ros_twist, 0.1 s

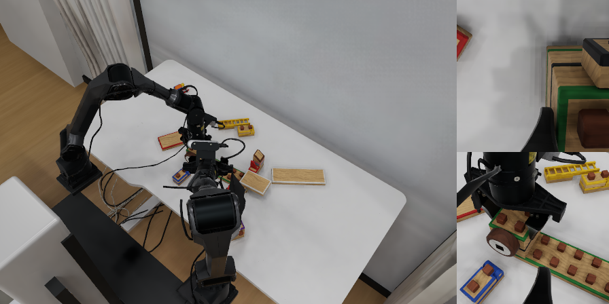R 254 -50 224, 64 50 -58, 62 -79 0, 64. L 338 98 66, 0 1 -100, 17 -98 0, 63. Camera -242 -561 1182, 46 40 -79, 66 -75 0

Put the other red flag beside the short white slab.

right_twist: {linear: {x: 0.000, y: 0.000, z: 0.000}, angular: {x: 0.00, y: 0.00, z: 0.00}}
right_gripper: {position: 0.061}
left_twist: {linear: {x: 0.054, y: -0.031, z: 0.076}, angular: {x: -0.12, y: -0.20, z: 0.00}}
left_gripper: {position: 0.028}
